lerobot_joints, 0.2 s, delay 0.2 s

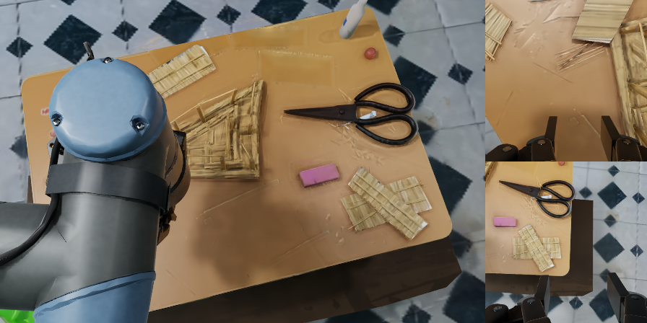R joints -73 -57 -120 -70 84 8, 382 -351 335, 39 2 -92, 12 -99 3, 50. L joints -104 -104 -107 -59 90 -82, 487 48 110, 0 0 -100, 93 -38 0, 36. Camera 344 -20 722, 28 -5 -96, -18 -98 0
{"right_j1.pos": -72.5, "right_j2.pos": -56.6, "right_j3.pos": -120.4, "right_j4.pos": -70.3, "right_j5.pos": 84.4, "right_j6.pos": 8.2, "right_grip.pos": 57, "left_j1.pos": -103.7, "left_j2.pos": -103.6, "left_j3.pos": -107.4, "left_j4.pos": -59.5, "left_j5.pos": 90.2, "left_j6.pos": -82.2, "left_grip.pos": 42}

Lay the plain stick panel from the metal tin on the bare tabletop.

{"right_j1.pos": -72.5, "right_j2.pos": -56.6, "right_j3.pos": -120.3, "right_j4.pos": -70.4, "right_j5.pos": 84.4, "right_j6.pos": 8.2, "right_grip.pos": 58, "left_j1.pos": -98.6, "left_j2.pos": -105.8, "left_j3.pos": -105.1, "left_j4.pos": -59.3, "left_j5.pos": 90.2, "left_j6.pos": -67.0, "left_grip.pos": 69}
